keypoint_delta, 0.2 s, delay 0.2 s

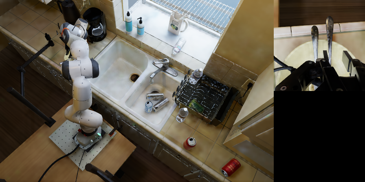R -567 1315 1008, -52 80 -29, -68 -19 71, 32. Camera 1417, 0 89 46, 100 0 0

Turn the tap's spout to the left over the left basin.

R575460486531508482493503513
